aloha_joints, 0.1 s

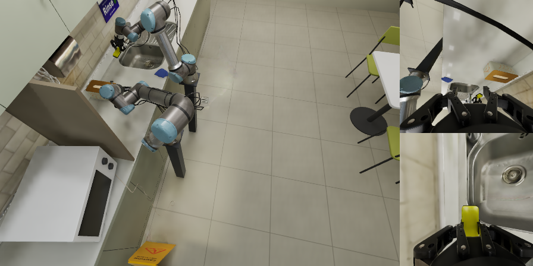R joints 67 -68 105 -149 -78 -111, 680 -387 116, 40 5 -92, -92 -1 -40, 34. L joints 67 -118 138 -144 -121 38, 346 147 278, 23 -67 -71, 95 33 0, 71. Camera -353 928 1293, 10 -47 -87, -98 -21 0
[1.161, -2.058, 2.405, -2.514, -2.120, 0.660, 0.81, 1.175, -1.185, 1.839, -2.592, -1.366, -1.942, 0.38]

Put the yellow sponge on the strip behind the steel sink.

[1.161, -2.058, 2.405, -2.514, -2.120, 0.660, 0.80, 1.036, -1.071, 1.814, -2.787, -1.295, -2.048, 0.00]
